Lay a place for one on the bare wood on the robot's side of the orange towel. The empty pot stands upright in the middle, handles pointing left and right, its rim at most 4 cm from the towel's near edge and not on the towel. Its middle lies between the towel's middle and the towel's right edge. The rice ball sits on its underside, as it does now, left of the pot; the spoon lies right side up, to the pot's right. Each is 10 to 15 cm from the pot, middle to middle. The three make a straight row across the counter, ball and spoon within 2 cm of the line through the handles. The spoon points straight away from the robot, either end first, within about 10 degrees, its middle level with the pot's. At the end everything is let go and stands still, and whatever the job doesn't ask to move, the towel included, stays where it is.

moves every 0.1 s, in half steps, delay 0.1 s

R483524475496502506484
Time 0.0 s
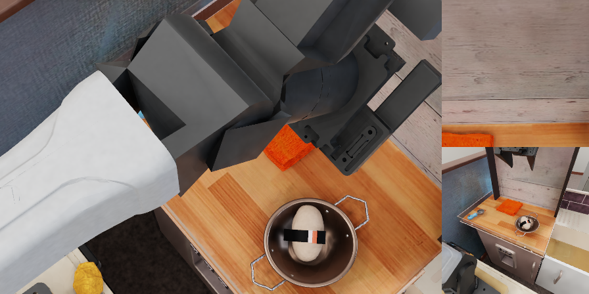C568 R526634313556571544562500422073

R464546450492504512484
R443576420486506519493
R429606397481506527508
R418622391477504533500
R411628390474502537500
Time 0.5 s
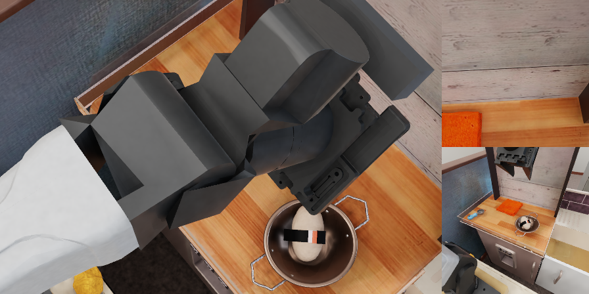C568 R521640302556573540558500419057

R406624394475500539500
R407620398477498538500
R416602414480498534500
R425588429483496531500
R442562459487492525500
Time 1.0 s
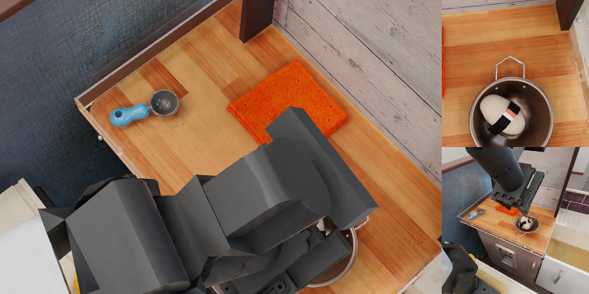C568 R509657284547583529553499415057

R456546477491492521500
R464538487492494518500
R468536490494496518500
R467536488494496518500
R467534488494496518500
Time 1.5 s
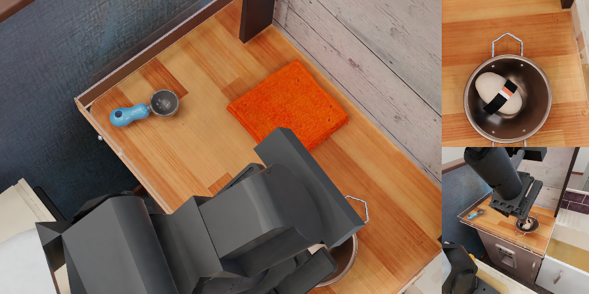C568 R506660281544585528555499417057

R471528488494498516500
R482516492496500510500
R492508497
R497506499
hold
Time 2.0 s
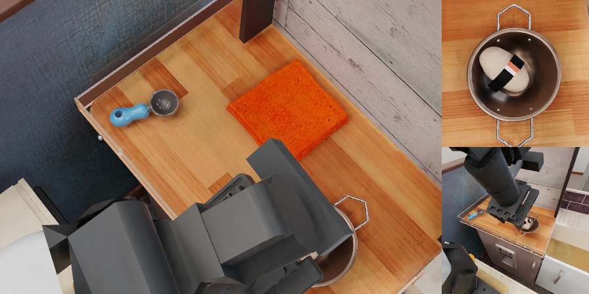C568 R502663279538589526556501417057

hold
hold
hold
hold
hold
hold
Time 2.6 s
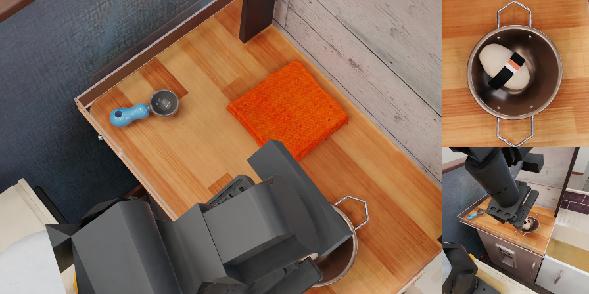C568 R502664279537589526556501417057

hold
R527526519501500497500
R554552536
R566566540503498492500
R570564542505500487500
R560542534509502479500
R554524530510502476500
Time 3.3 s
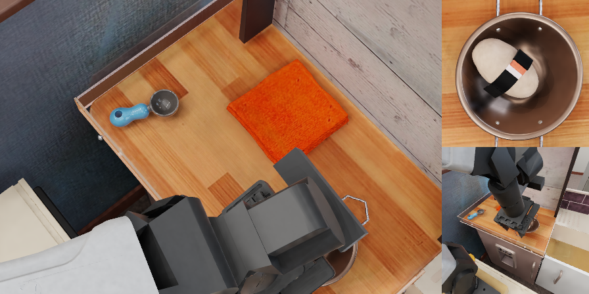C568 R505677282530592524557503418057

R544516523509502479500
R535516516506502484500
R528514514505502487500
R524514512504502488500
R519512509502502490500
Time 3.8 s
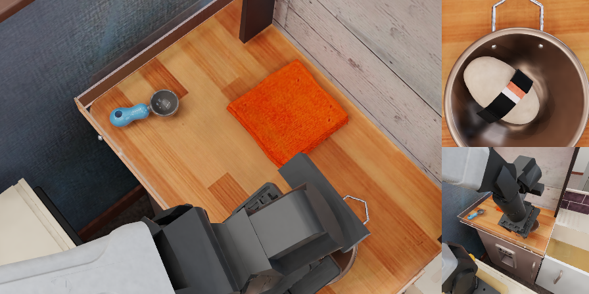C568 R509683284535590527557502418057

R513512505502502495500
R513506505
R514500507501502493500
R516496506501502493500
R516494508501502493500
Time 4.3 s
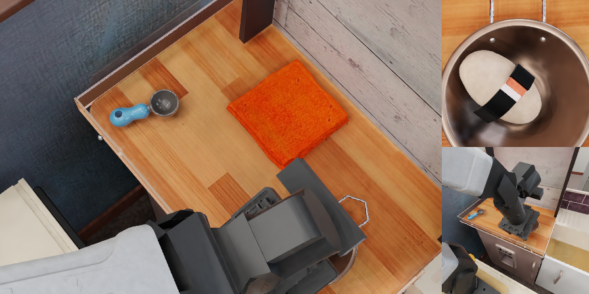C568 R508686284534590526557502418057

R516494506501502493500
R516494506501502493500
R514494507501502493500
R510494504
R508496503
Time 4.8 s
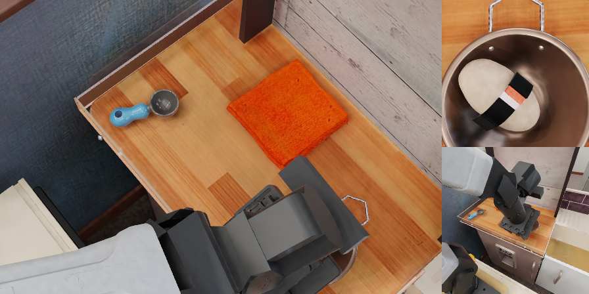C568 R510686285536589527557501418057

R504498500
hold
hold
hold
R500500500500500500460
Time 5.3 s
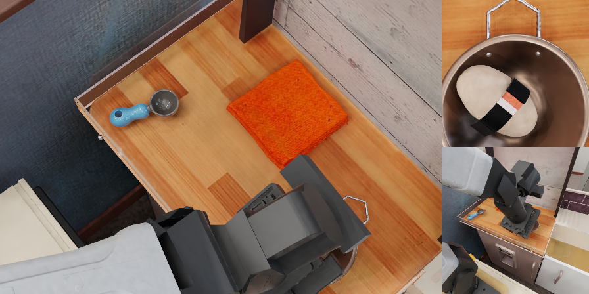C568 R510685285538589527556501417057

R500498500500500500460
R500498500500500500460
R500498500500500500466
R500498500500500500466
R500498500500500500466
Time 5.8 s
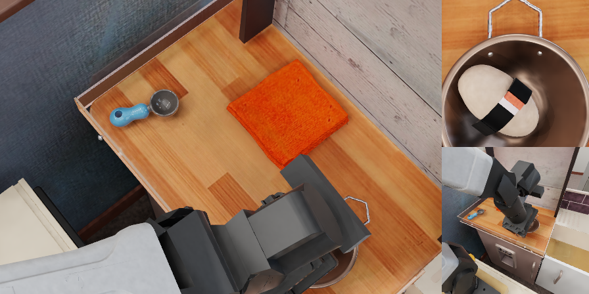C568 R511685285538589526556501417035

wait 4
R494474496499486503490
R489448489499472507490
R488438488500444504490
R492438490503422503490
R484460498505404502490
R475480508504394505490
